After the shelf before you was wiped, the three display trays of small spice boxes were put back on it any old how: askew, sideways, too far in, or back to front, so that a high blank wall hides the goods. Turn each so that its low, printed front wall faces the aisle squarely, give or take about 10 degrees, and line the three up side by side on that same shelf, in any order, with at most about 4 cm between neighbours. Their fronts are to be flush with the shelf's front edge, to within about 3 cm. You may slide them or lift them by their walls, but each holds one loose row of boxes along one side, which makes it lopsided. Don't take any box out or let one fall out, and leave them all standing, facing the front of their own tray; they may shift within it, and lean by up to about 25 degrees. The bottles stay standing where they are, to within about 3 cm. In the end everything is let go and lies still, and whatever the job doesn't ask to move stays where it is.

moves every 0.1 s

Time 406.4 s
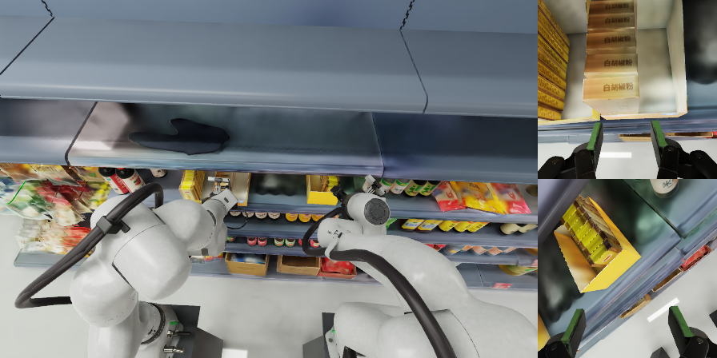C556 R573737381503583555567539437085e569620258 L450758395501576565600503495057e435629297

R477562533501526516500 L441467483492509497523
R476555532501524516500 L448471487493509497514
R477544528500520515500 L461475491495509497520
R479537525500517513500 L470478495496508497512
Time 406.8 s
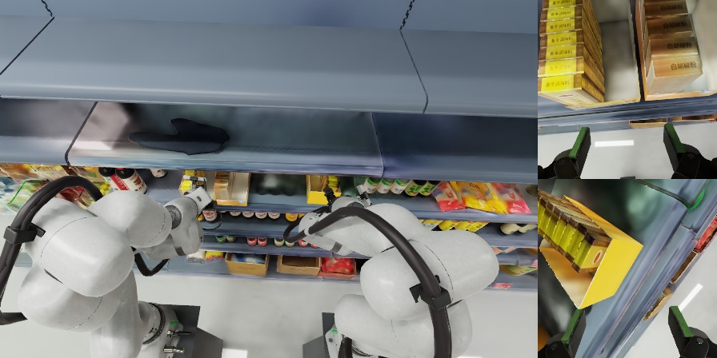C556 R565752387504584554544547424085e567620284 L431752389504580560600502491080e412621294

R485527521500513510500 L479481499497507497509
R490521517500510507500 L486484502499506497500
R494514512500506504500 L495486506500505498500
R496508508500503502500 L500488508500504498500
